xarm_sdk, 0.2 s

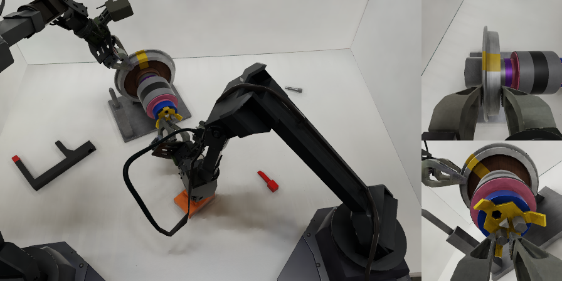R 362 48 102, 95 31 1, 22 -66 -72, 12. L 516 125 182, 14 -47 -87, -95 -30 1, 23. Camera -119 -3 715, 56 -8 -83, -15 -99 -1
right.set_servo_cartesian([362.1, 48.1, 101.9, -89.4, -43.8, -72.5])
right.set_gripper_position(153)
left.set_servo_cartesian([515.5, 124.9, 181.5, 179.4, -29.3, -72.3])
left.set_gripper_position(291)

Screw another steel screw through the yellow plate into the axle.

right.set_servo_cartesian([361.3, 47.1, 101.7, -89.4, -26.5, -71.9])
right.set_gripper_position(0)
left.set_gripper_position(6)
